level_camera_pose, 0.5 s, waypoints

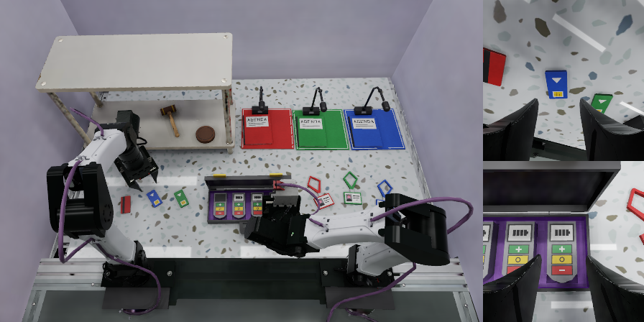R 91 900 360, 1 46 89, 100 -1 0, 49. L -313 904 439, -5 100 5, 83 1 56, 49. Camera 964, -2 87 50, 100 2 0
R523725340501546589600499500049 L422726360495600505583501556049

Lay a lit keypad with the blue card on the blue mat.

R522729341500546589600499500050 L422733358495600504582501558049
